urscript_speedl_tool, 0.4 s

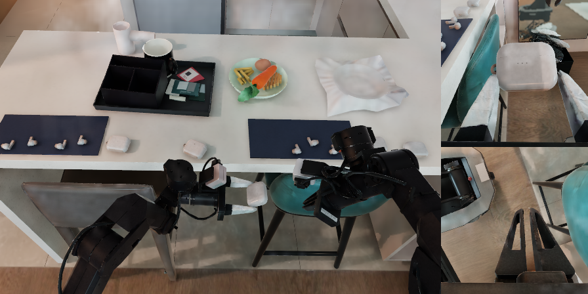R 207 656 345, -43 89 17, 35 -1 94, 9. L 89 704 395, 100 6 -1, -1 1 -100, 59. Camera 751, 2 79 61, 100 -2 0

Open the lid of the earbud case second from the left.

speedl(in_tool([0.004, -0.001, 0.015, -0.01, -0.12, 0.01]), a=5) # right
rq_move(255) # right
speedl(in_tool([-0.017, 0.046, 0.110, -0.46, 0.21, 0.01]), a=5) # left
rq_move(207) # left
